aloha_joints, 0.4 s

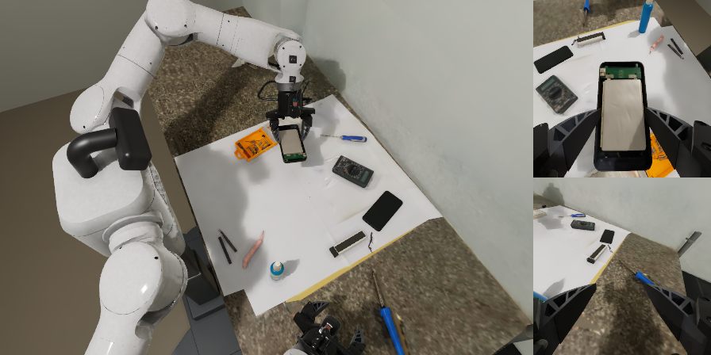R joints 11 42 -14 -126 50 28 34, 327 -414 153, 75 24 -61, 43 -89 18, 80. L joints 150 59 -133 -75 -65 0 -68, 463 101 150, -14 -46 -88, -96 28 1, 75. Camera 147 -402 919, 21 46 -86, 91 -42 0
[2.615, 1.030, -2.326, -1.303, -1.131, -0.007, -1.190, 0.93, 0.199, 0.727, -0.247, -2.204, 0.871, 0.492, 0.590, 1.00]

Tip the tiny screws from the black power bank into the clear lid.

[2.615, 1.030, -2.326, -1.303, -1.131, -0.007, -1.190, 0.42, 0.224, 0.362, -0.404, -2.146, 0.779, 0.435, 0.316, 1.00]
